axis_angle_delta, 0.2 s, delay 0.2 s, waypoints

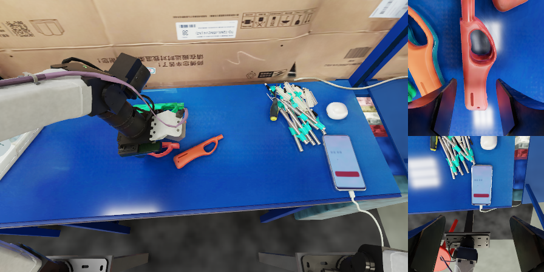R 274 -355 319, 50 -1 -87, -1 -100 1, 87. L 294 158 38, 0 -29 -96, -100 1 -1, 52. Camera 58 5 557, 45 -1 -89, -1 -100 0

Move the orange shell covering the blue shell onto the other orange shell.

right position: 0.0 0.0 0.0
left position: 0.0 0.0 3.5; rotation: -0.40 -0.91 0.08 0.8; gripper: 5.3
